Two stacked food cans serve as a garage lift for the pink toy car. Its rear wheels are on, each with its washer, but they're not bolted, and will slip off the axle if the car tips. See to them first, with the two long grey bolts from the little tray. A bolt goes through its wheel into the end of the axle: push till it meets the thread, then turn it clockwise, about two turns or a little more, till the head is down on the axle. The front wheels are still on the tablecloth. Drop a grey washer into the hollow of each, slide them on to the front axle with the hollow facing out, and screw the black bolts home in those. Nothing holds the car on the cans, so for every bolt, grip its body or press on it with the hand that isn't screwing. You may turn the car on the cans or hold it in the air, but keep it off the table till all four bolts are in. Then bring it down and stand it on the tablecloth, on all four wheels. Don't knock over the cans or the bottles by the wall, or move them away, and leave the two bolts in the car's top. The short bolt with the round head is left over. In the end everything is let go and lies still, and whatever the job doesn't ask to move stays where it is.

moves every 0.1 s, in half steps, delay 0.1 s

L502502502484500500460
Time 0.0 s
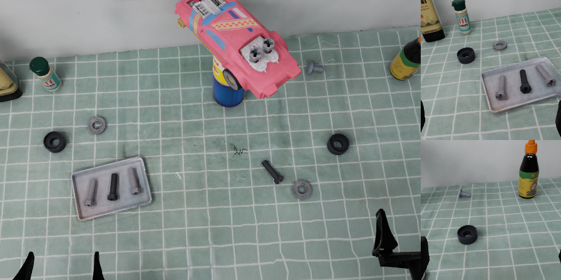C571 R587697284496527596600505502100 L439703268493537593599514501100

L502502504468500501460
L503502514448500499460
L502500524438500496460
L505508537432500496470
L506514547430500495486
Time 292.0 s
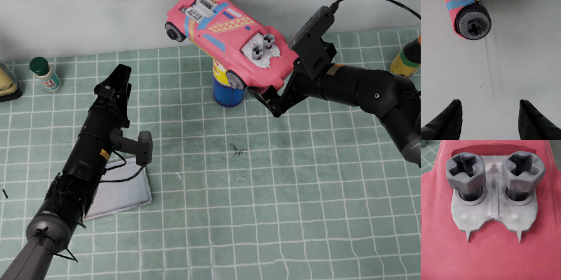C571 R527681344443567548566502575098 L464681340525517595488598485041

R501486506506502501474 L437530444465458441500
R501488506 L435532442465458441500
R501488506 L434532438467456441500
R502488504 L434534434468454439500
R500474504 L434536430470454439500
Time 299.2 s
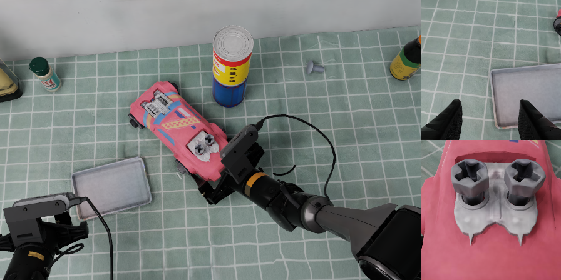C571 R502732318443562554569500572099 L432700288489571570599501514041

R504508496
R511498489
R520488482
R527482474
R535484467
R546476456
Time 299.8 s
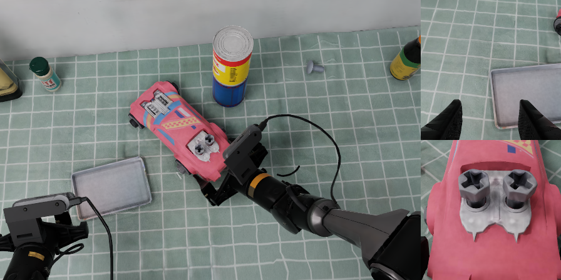C571 R504728317443561555569499573099 L432700288489571570599501514041

R555464447
R544438458502502504500
R529420473507502511500
R511412489513502515500
R500412498513500515500
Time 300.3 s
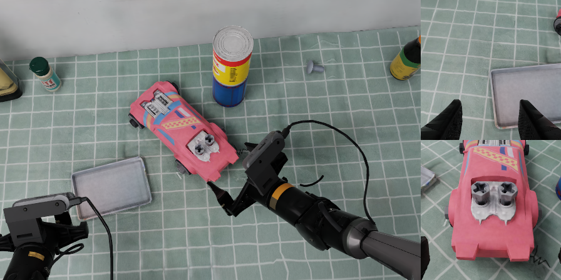C571 R510714311440556557569499573099 L432700288489571570599501514041

R500434498509500513500
R500452498507500509500
R500474500503500506500
R500490500
hold
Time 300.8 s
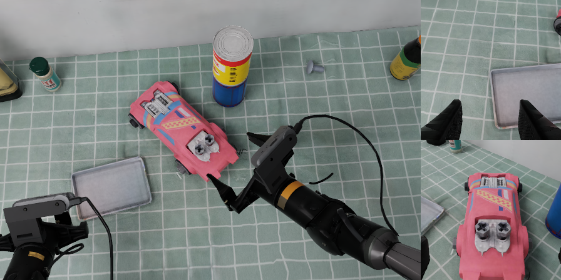C571 R510701311436547561569499573099 L432700288489571570599501514041

hold
hold
hold
hold
hold
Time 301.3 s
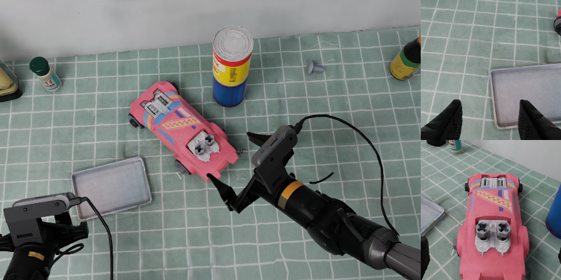C571 R510701311436547561569500573099 L432700288489571570599501514041

hold
hold
hold
hold
hold
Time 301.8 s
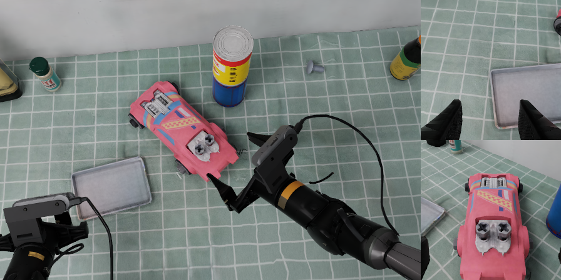C571 R510701311436547561569500573099 L432700288489571570599501514041

hold
hold
hold
hold
hold
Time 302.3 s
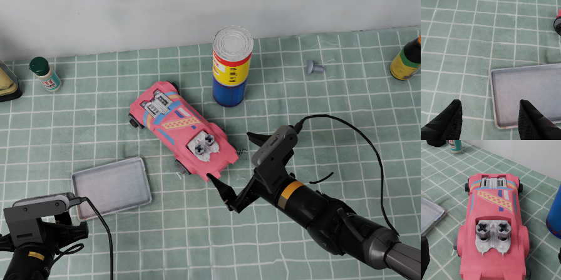C571 R510701311436547561569500573099 L432700288489571570599501514041

done
